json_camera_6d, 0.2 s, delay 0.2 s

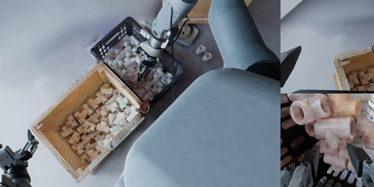R 9 -75 1115, -29 69 67, 67 -35 66, 44. L -435 150 779, -43 -58 69, 87 -48 12, 101. Camera 1188, 0 -21 -98
{"right": {"position": [0.009, -0.075, 1.115], "rotation": [-0.683, -0.636, 0.359, 0.670, -0.350, 0.655], "gripper": 0.044}, "left": {"position": [-0.435, 0.150, 0.779], "rotation": [-0.261, -0.652, -0.712, 0.867, -0.483, 0.125], "gripper": 0.101}}

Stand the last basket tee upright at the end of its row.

{"right": {"position": [0.005, -0.065, 1.126], "rotation": [-0.678, -0.641, 0.360, 0.672, -0.343, 0.656], "gripper": 0.000}, "left": {"position": [-0.435, 0.150, 0.779], "rotation": [-0.261, -0.652, -0.712, 0.867, -0.483, 0.125], "gripper": 0.101}}
